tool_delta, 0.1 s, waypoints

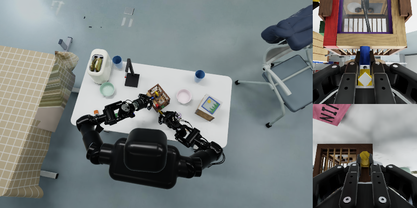R 25 1397 335, -46 64 61, -80 0 -60, 15. L -40 1286 415, 66 57 49, -60 0 80, 17. Camera 1444, -1 96 28, 100 1 0

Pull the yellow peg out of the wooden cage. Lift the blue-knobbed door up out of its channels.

R517500480500499500488 L500500500501500499488
